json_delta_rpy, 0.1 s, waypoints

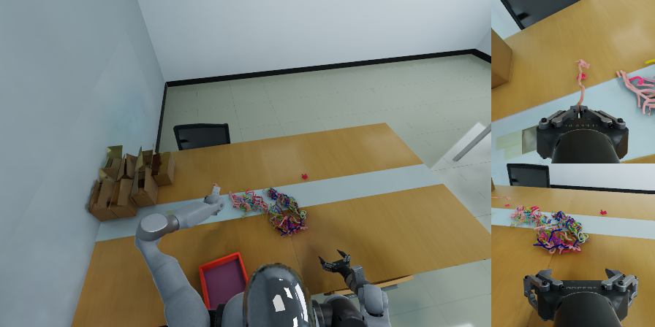R 297 -353 173, 78 19 -59, 26 -97 2, 102. L 680 279 112, 58 20 -79, -10 -94 -32, 5. Camera -49 49 1308, 65 0 -76, -3 -100 -3

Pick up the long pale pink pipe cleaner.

{"left": {"position": {"x": -7.7, "y": -7.4, "z": -3.1}, "rotation": {"roll": -0.8, "pitch": -1.9, "yaw": 3.0}, "grip": 0.00}}
